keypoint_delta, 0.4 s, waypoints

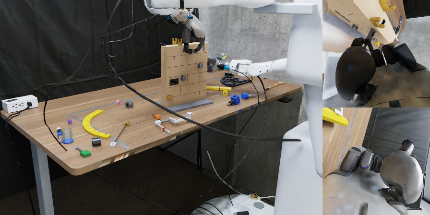R 166 310 1758, -94 -1 -35, 32 -41 -85, 95, tips -95 -112 222, -93 -224 221, -38 -138 130, -17 -140 127, 0 -149 119. L 130 230 1451, -28 85 45, 83 -2 56, 17, tips -52 157 217, -54 185 219, -22 149 125, -2 151 121, 15 158 110. Camera 496, 0 32 95, 100 0 0

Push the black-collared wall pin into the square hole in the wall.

L496499506487502490515502509t500500500i500500500
